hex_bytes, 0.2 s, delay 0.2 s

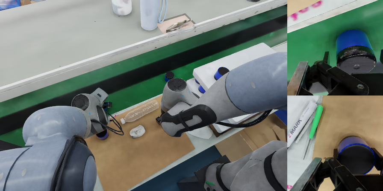R 122 811 315, 0 100 -1, -76 -1 -65, 60. L -259 839 410, -5 91 40, -99 0 -12, 88. Camera 852, 0 87 50, 100 0 0

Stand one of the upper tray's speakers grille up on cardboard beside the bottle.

80080080080080080000A7F68018007FF801808754
